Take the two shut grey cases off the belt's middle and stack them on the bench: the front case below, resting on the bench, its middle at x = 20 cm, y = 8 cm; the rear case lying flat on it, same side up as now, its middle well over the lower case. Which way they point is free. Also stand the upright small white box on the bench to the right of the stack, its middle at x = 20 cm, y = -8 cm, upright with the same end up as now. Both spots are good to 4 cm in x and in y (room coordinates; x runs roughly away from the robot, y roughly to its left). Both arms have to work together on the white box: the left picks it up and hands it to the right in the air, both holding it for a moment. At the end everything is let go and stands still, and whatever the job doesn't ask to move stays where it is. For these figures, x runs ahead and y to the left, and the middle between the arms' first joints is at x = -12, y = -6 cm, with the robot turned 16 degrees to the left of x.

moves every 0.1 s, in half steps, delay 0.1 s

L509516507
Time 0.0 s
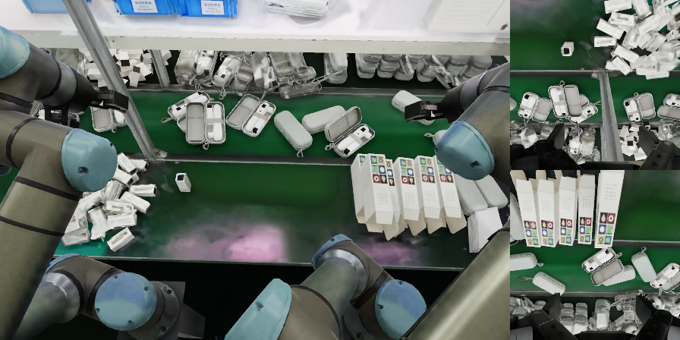C560 R593639366502588548400501502088 L411639373501588547400499503087

L531562520496500499500
L559628537492500499500
L583688538488500498500
L594724522488500498500
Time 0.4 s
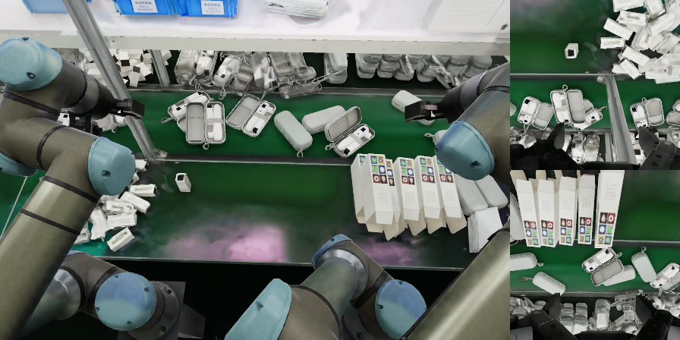C560 R593639366502588548400501502088 L420658378501590543400500503087

L590738495488500500500
L575732468488500501500
L555704453490500501500
L532658450492500501500
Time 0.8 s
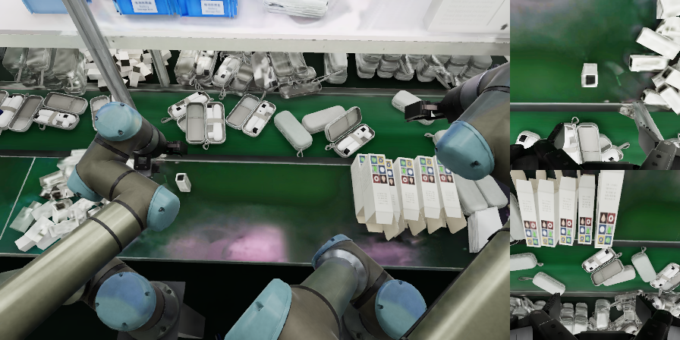C560 R593639366502588548400501502088 L434700374502593536400500503087

L515598462
L506544481
L502510498
hold
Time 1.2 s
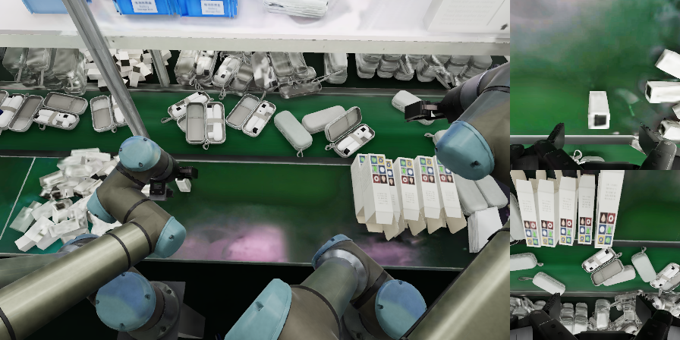C560 R593639366502588548400501502088 L436713369501594534400500504087

hold
hold
hold
L500510504500500500470
L501522508500500500470
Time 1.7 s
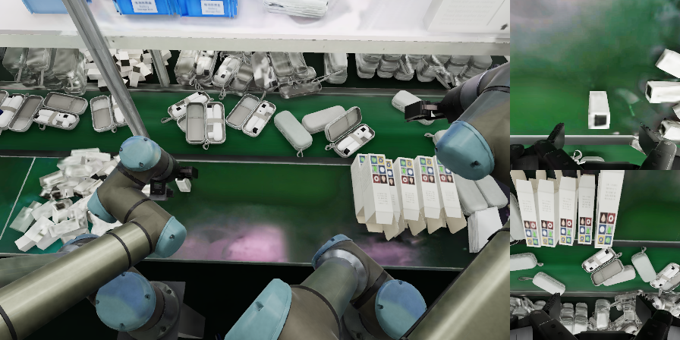C560 R593639366502588548400501502088 L436713370501594534400500503086

L501532510500500500471
L501532510498500500489
L501528508
L499528508
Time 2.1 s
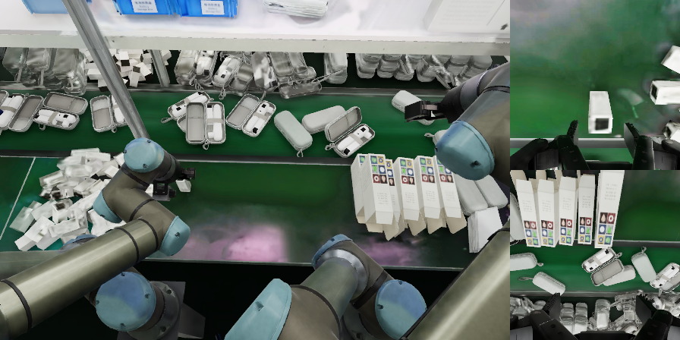C560 R593639366502588548400501502088 L436718372501594534400500503057

L499528508
L499528508
L501524506
L501522506
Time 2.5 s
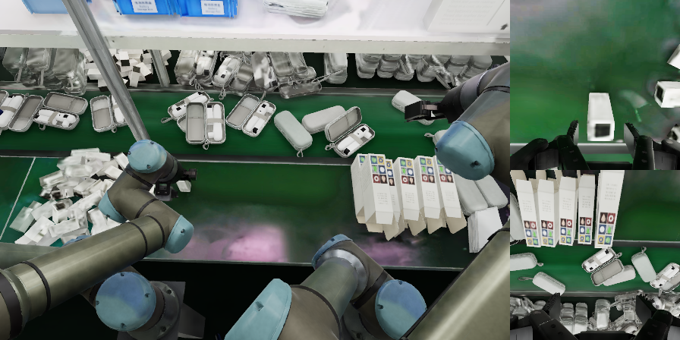C560 R593639366502588548400501502088 L436723374501594534400500503057

L500514502
L500510500
L500506500
L500506500
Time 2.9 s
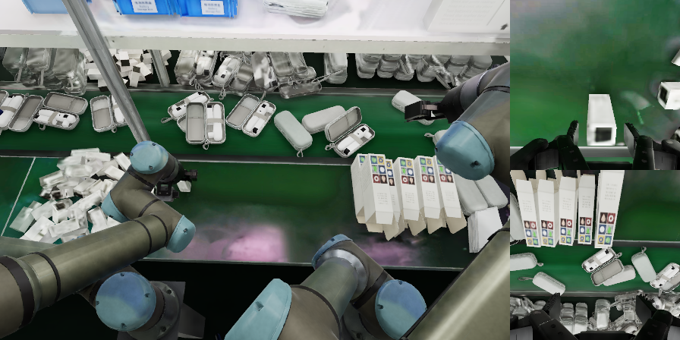C560 R593639366502588548400501502088 L436725374501594534400500503057

L500506500
L500504500500500500460
L500504500500500500460
L498502498500500500460
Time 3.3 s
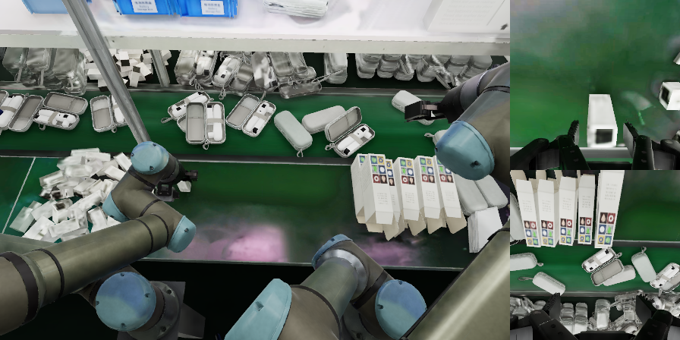C560 R593639366502588548400501502088 L437725374501594534400500503038

L498502498500500500461
L498502498500500500466
L500502498500500500466
L500500498500500500466
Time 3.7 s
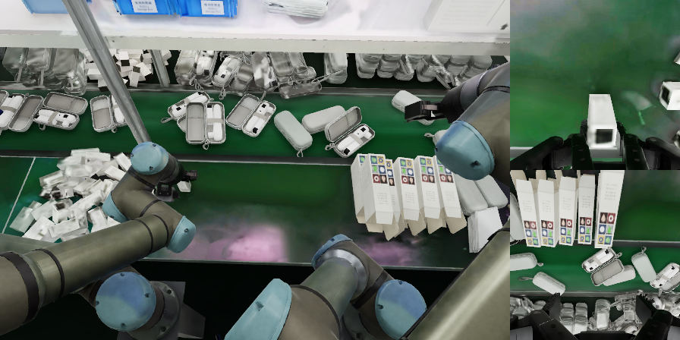C560 R593639366502588548400501502088 L437726374501594534400500503033

hold
hold
hold
hold
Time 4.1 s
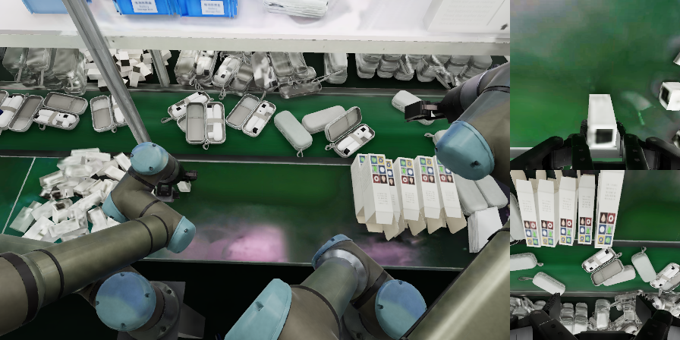C560 R593639366502588548400501502088 L436726374501594534400500503033

L500488498
L500476500
L500466502
L502466504
L500466502
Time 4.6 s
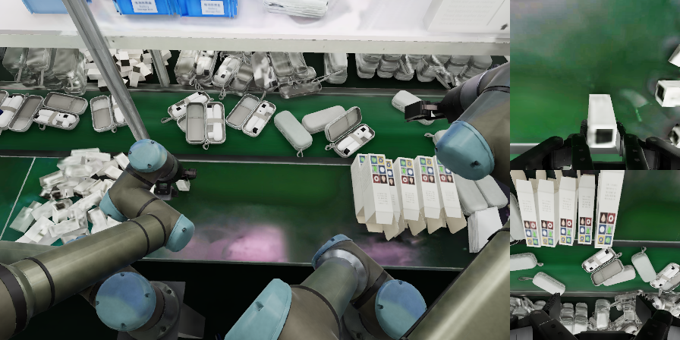C560 R593639366502588548400501502088 L436721374501594534400500503033

L502478502
L502490502
hold
hold
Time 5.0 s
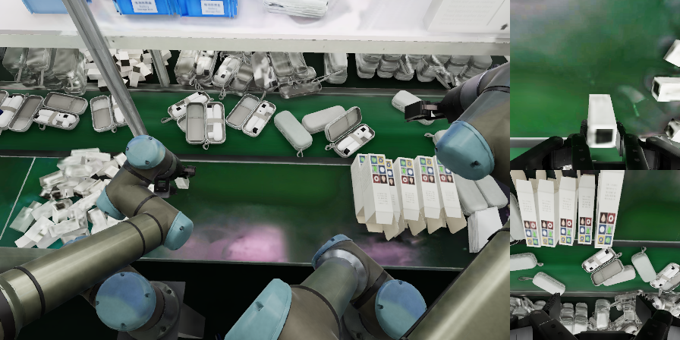C560 R593639366502588548400501502088 L436719374501594534400500503033

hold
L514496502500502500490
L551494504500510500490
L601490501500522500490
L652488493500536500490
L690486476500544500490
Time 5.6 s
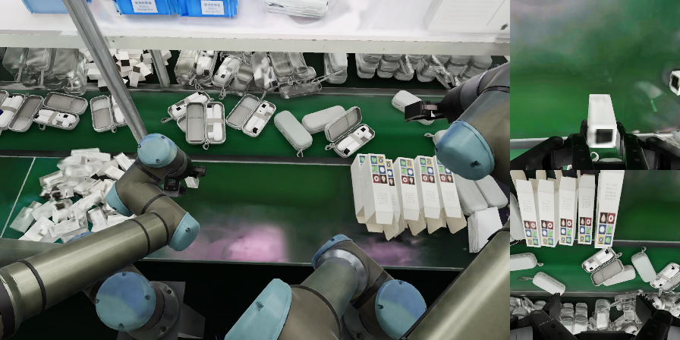C560 R593639366502588548400501502088 L452717374505594534401500515033

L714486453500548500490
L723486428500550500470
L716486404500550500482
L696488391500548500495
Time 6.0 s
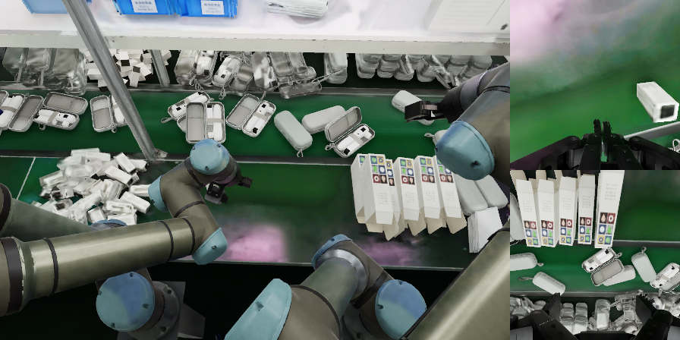C560 R593639366502588548400501502088 L487715364514594531409500542002

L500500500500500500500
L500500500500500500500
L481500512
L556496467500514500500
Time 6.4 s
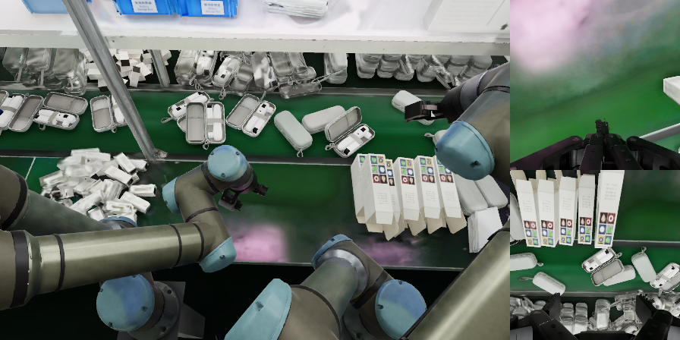C560 R593639366502588548400501502088 L501714357518594529415500552000

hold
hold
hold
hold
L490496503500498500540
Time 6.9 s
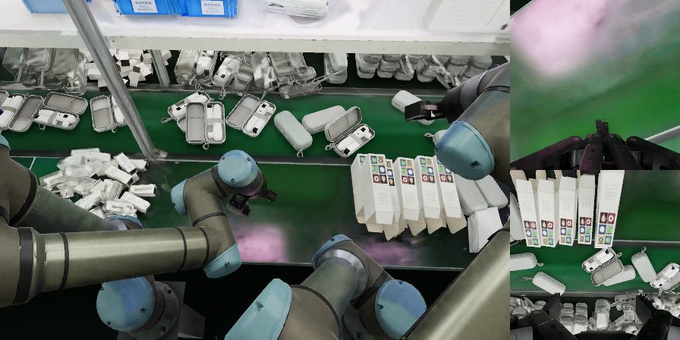C560 R593639366502588548400501502088 L501714357518594529415500552000

L481496506500496500540
L475494507500494500540
L477496507500496500540
L480496504500496500540
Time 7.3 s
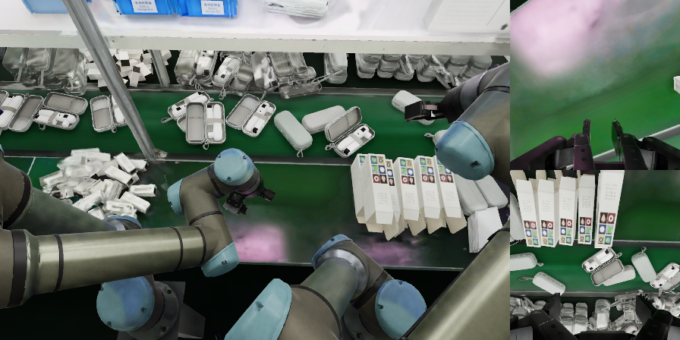C560 R593639366502588548400501502088 L497714358517594529413500550041

L480496504500496500540
L482496504500496500533
L483496506500496500520
L484498504500498500507
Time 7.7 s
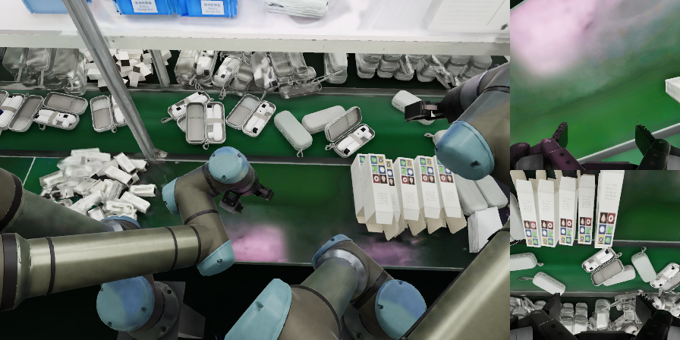C560 R593639366502588548400501502088 L494713359516594530412500548087

L486498504
L490498501500498500500
L490498501
L490498501
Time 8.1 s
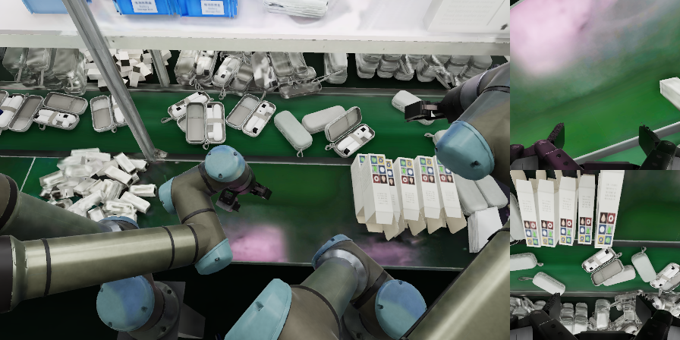C560 R593639366502588548400501502088 L492712359516594530412500547087

L490500503
L492500501500498500500
L492498501
L492498501
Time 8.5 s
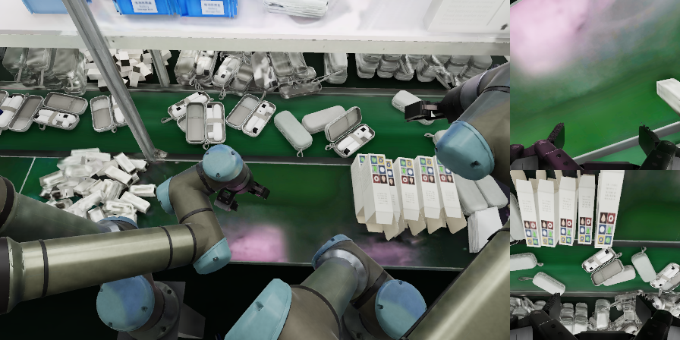C560 R593639366502588548400501502088 L491712360515594530411500546087

L494498501
L494500501500498498500
L494500501
L494500501
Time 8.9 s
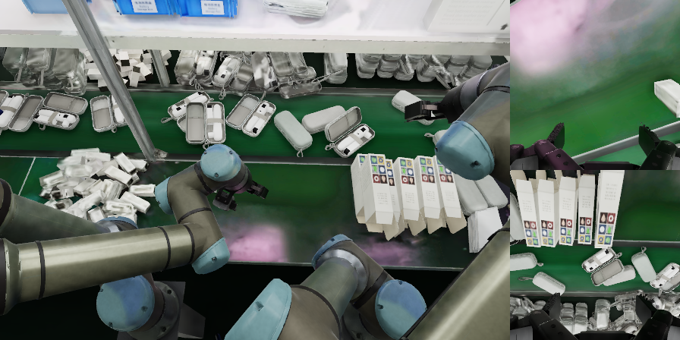C560 R593639366502588548400501502088 L490712360516594530411500545087

L494498501
L494498501
L494500501
L494500501500498500500
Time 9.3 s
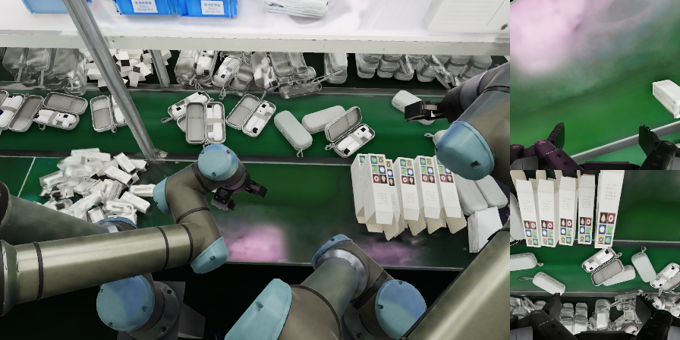C560 R593639366502588548400501502088 L489712360516594530411500545087

L494500501
L494498501
L496500500
hold
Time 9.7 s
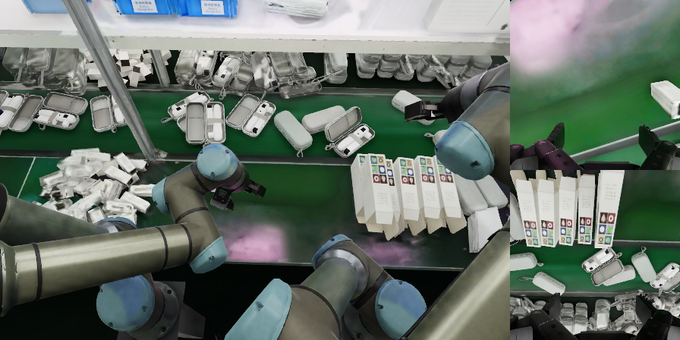C560 R593639366502588548400501502088 L488712361516594530410500544087

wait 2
L464500515500492500500
L382500543500476500500
L310502558500460500500
L322502545500464500500
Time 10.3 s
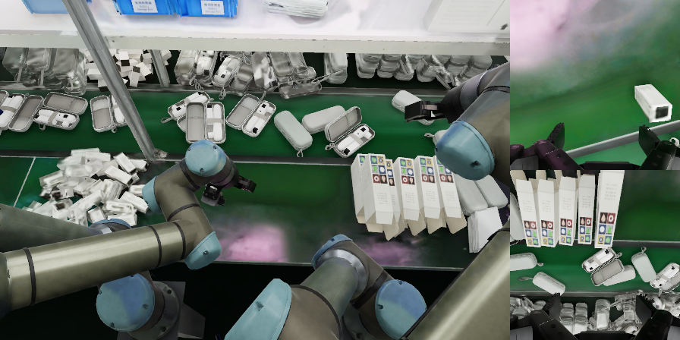C560 R593639366502588548400501502088 L470712367511594532405500533087

L407502518500480500500
L476500503
hold
hold
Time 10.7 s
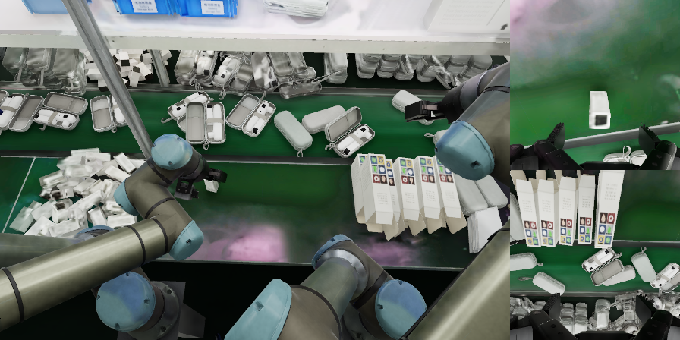C560 R593639366502588548400501502088 L459712369509594533403500524087

hold
L501510506500500500470
L501522510500500500470
L501532512500500500471
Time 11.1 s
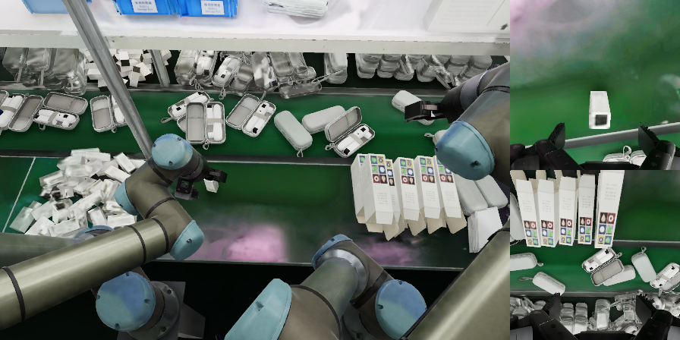C560 R593639366502588548400501502088 L459713370509594533403500524077

L503532510500500500489
L503532510
L503522508
L501522508
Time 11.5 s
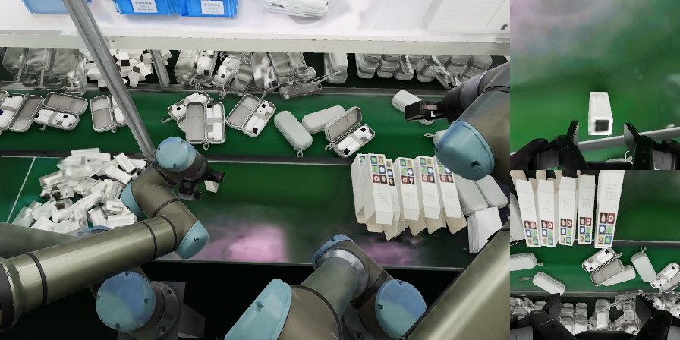C560 R593639366502588548400501502088 L459719372508594533403500524057

L503522508
L503526508
L503524506
L501520506
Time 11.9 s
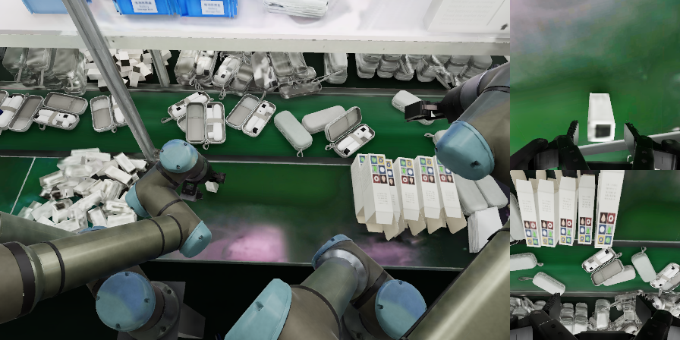C560 R593639366502588548400501502088 L460723373508594533403500524057

L500514504
L500508502
L500506502
L500506502
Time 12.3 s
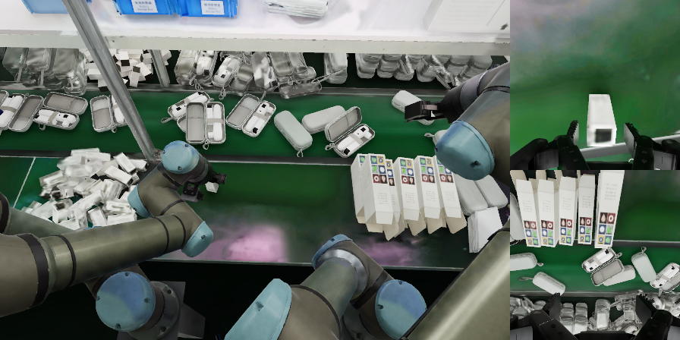C560 R593639366502588548400501502088 L460725374508594533403500524057

L500506502
L502502500500500500460
L500502500500500500460
L500500500500500500460
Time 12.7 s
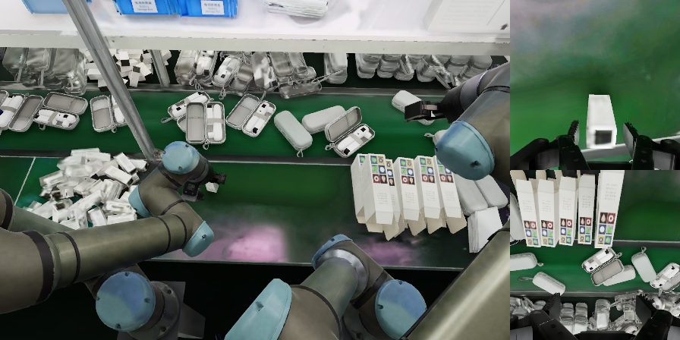C560 R593639366502588548400501502088 L460726374508594533403500524047

L500500500500500500461
L500500500500500500466
L500500500500500500466
L500500500500500500466
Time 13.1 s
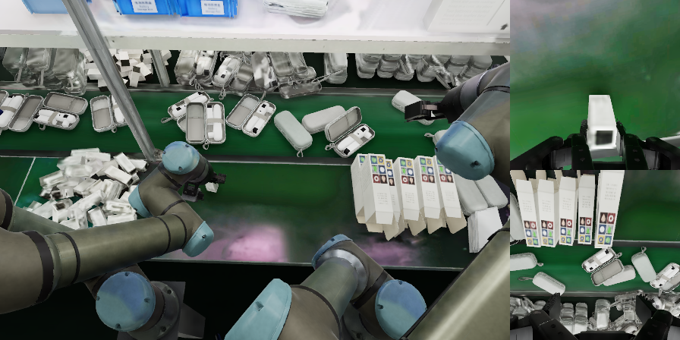C560 R593639366502588548400501502088 L460726374508594533403500524033

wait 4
L500488500
L500476500
L502466500
L502466500
L502468502
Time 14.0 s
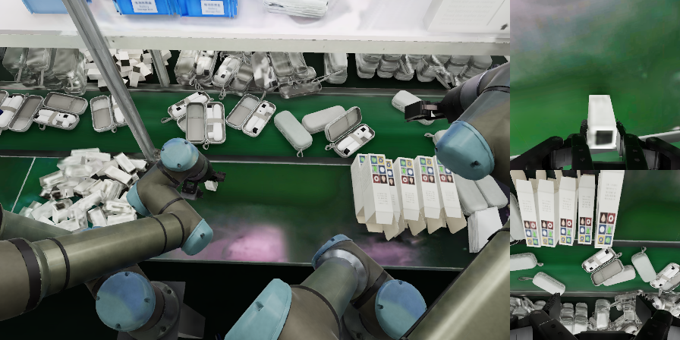C560 R593639366502588548400501502088 L460721374508594533403500524033

L500478502
L500490502
hold
hold
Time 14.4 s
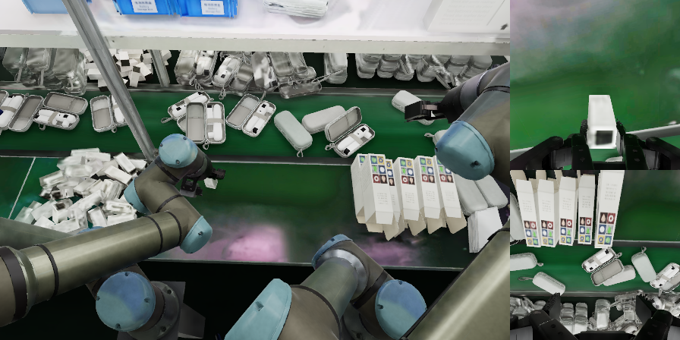C560 R593639366502588548400501502088 L460719374508594533403500524033

hold
L518498498500504500490
L563494486500514500490
L625490466500526500490
L676484442500538500490
L701482414500544500490
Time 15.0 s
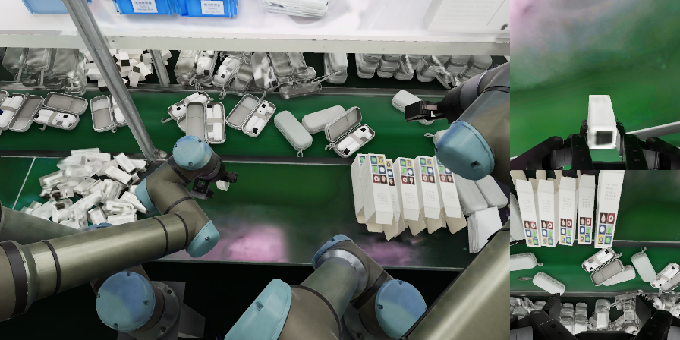C560 R593639366502588548400501502088 L479717369513594532407500537033

L702482390500546500490
L682484378500542502490
L645488387500534502490
L591492420500522500490
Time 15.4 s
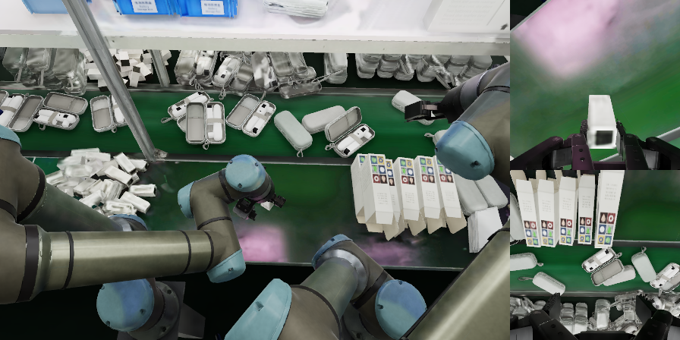C560 R593639366502588548400501502088 L513714348521594527421500561033

L539496461500510500490
L509498491
hold
hold
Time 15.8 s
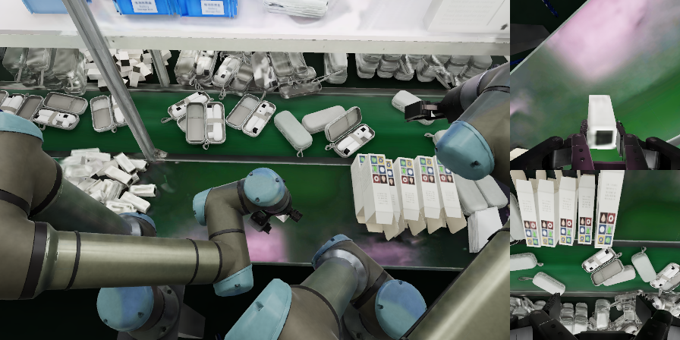C560 R593639366502588548400501502088 L517713343522594526424500565033

hold
R496506502498500502500
R489520509495502509500
R476542519490506519500
R459566527484508530500
R441586532476510537500
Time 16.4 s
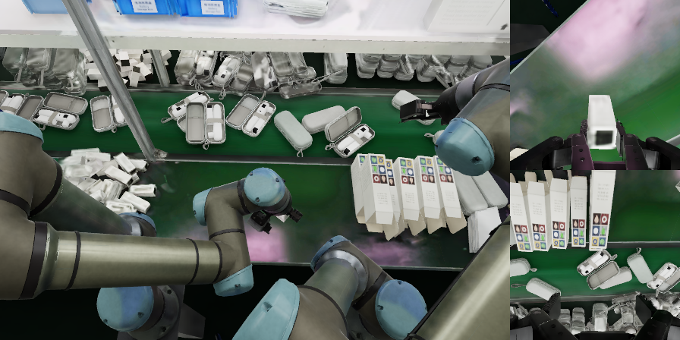C560 R589645369494590544401491505088 L517713344522594526424500565033

R425604532467514540500
R408618526459516541500
R393628517451518542500
R382632505444520539500
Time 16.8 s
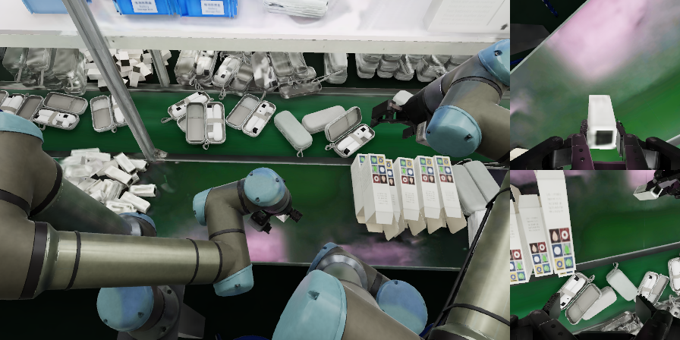C560 R574666374473594523407468519088 L517713344522594526424500564033

R374634492440522532500
R368634474435520524500
R368630458434518518500
R374622445433518510500
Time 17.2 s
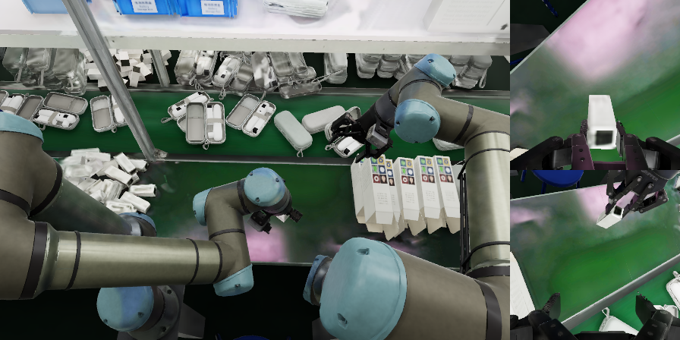C560 R550690370457590490417466545088 L517713344522594526424500565033

R385610436436516502500
R396596430439514498500
R413582430447510495500
R429566436457508491500
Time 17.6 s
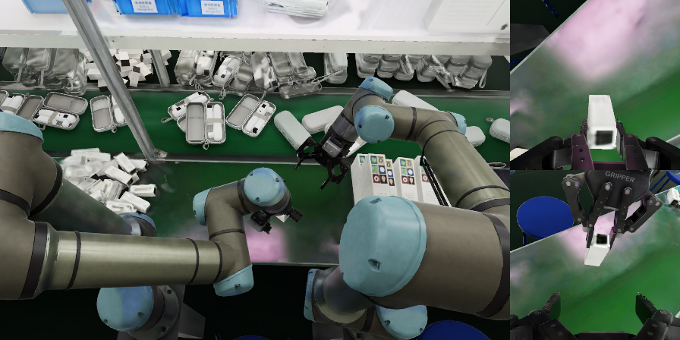C560 R531708358455580461423487562088 L517713344522594526424500565033

R449548450467504492500
R470528468479504495500
R488512485492502497500
R498502496
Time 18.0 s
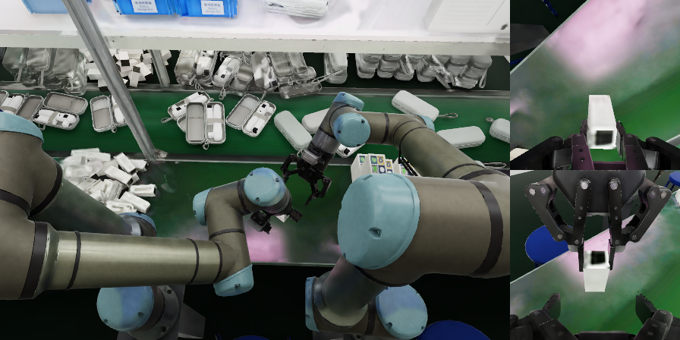C560 R524715351457575450424500565088 L517713344522594526424500564033

hold
hold
hold
R495508491495500505472
